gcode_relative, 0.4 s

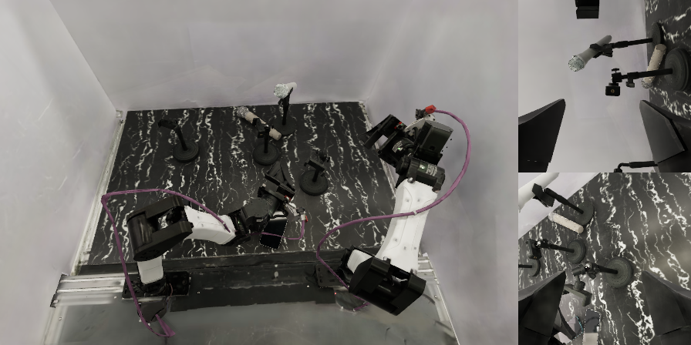R 302 -372 304, 89 4 -45, -23 -81 -54, 91. L 283 -88 193, 82 -57 -4, 4 14 -99, 89. Camera -173 -9 928, 53 -3 -85, -5 -100 0

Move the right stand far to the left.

T1 G91 G1 X0.2 Y0.2 Z0.4
T2 G91 G1 X-19.9 Y-52.3 Z-1.7 A0.8 B-0.6 C-1.4 S90.6
